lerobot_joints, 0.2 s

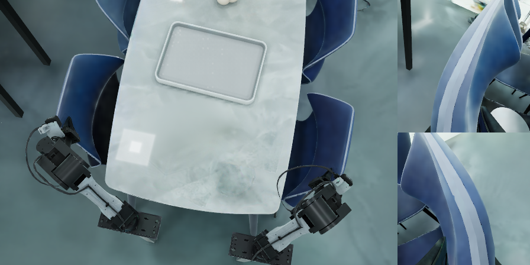R joints -43 115 16 77 -22 9, 309 -432 30, 88 -31 -35, -42 -86 -28, 24. L joints 61 121 38 58 41 -1, 302 550 36, 91 28 -32, 38 -88 29, 25. Camera -116 -38 1499, 31 7 -95, 21 -98 0
{"right_j1.pos": -43.0, "right_j2.pos": 115.3, "right_j3.pos": 15.8, "right_j4.pos": 77.3, "right_j5.pos": -21.8, "right_j6.pos": 8.7, "right_grip.pos": 24, "left_j1.pos": 61.3, "left_j2.pos": 120.5, "left_j3.pos": 37.6, "left_j4.pos": 57.9, "left_j5.pos": 41.2, "left_j6.pos": -0.9, "left_grip.pos": 25}

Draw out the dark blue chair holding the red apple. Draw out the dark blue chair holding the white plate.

{"right_j1.pos": -46.0, "right_j2.pos": 114.4, "right_j3.pos": 18.7, "right_j4.pos": 74.3, "right_j5.pos": -23.9, "right_j6.pos": 10.0, "right_grip.pos": 0, "left_j1.pos": 63.0, "left_j2.pos": 120.6, "left_j3.pos": 40.3, "left_j4.pos": 54.7, "left_j5.pos": 40.9, "left_j6.pos": -2.3, "left_grip.pos": 0}
